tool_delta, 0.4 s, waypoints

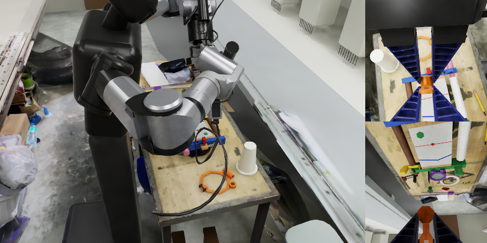R 78 618 926, -5 81 59, -99 2 -11, 19. L 75 588 948, 8 79 -61, -99 1 -11, 16. Camera 905, 0 62 79, 100 0 0

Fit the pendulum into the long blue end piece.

R500500500500500500481 L502499500500500499515
